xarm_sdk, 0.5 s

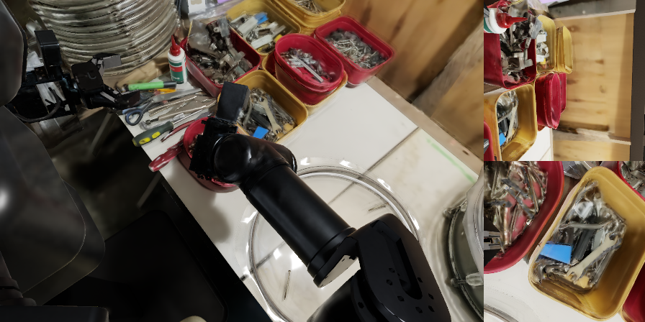R 357 -12 110, 40 20 -90, 57 -82 7, 7. L 261 231 222, 96 -12 -24, -12 -99 1, 107. Camera 167 -280 761, 26 34 -90, 80 -60 0
right.set_servo_cartesian([356.6, -11.9, 110.3, 175.5, -26.1, 36.6])
right.set_gripper_position(53)
left.set_servo_cartesian([260.6, 230.9, 221.5, 177.1, -76.3, -3.9])
left.set_gripper_position(850)

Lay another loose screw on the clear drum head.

right.set_servo_cartesian([361.6, -8.9, 118.5, 175.5, -27.1, 36.6])
right.set_gripper_position(0)
left.set_gripper_position(845)
